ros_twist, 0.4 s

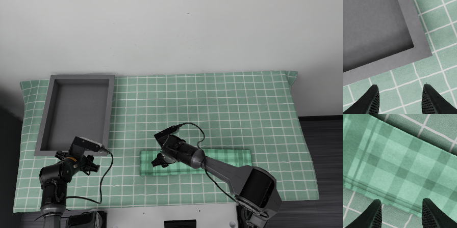R 215 0 101, 6 4 -100, 43 -91 -1, 35. L 220 300 175, 42 -1 -91, -36 -92 -15, 35. Camera 13 3 1046, 38 -2 -93, -5 -100 0

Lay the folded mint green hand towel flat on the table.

right_twist: {linear: {x: 0.014, y: 0.097, z: -0.008}, angular: {x: 0.11, y: 0.10, z: -0.40}}
right_gripper: {position: 0.035}
left_twist: {linear: {x: 0.014, y: 0.093, z: 0.025}, angular: {x: -0.17, y: -0.04, z: 0.40}}
left_gripper: {position: 0.035}
